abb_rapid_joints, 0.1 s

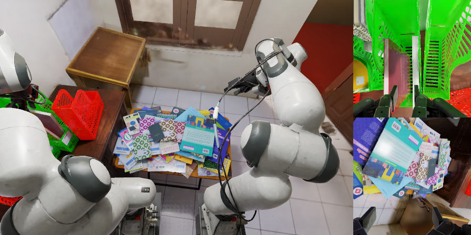R joints 13 -6 -34 -116 33 96 134, 494 -255 403, 3 62 -79, -30 76 58, 89. L joints 1 -26 36 -114 29 100 -44, 297 624 502, -2 29 -96, 97 -23 -9, 30. Camera -151 20 1129, 56 0 -83, 1 -100 1
T_ROB_R: MoveAbsJ [12.7,-6.4,-34.2,-115.8,32.9,96.3,134.3], vmax, fine, tool0;
T_ROB_R: g_MoveTo 88.7;
T_ROB_L: MoveAbsJ [1.0,-26.1,36.3,-113.8,29.3,100.3,-44.2], vmax, fine, tool0;
T_ROB_L: g_MoveTo 30.0;

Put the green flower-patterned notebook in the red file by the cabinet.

T_ROB_R: g_MoveTo 89.2;
T_ROB_L: MoveAbsJ [3.4,-38.1,29.4,-122.0,34.9,95.7,-41.0], vmax, fine, tool0;
T_ROB_L: g_MoveTo 30.2;
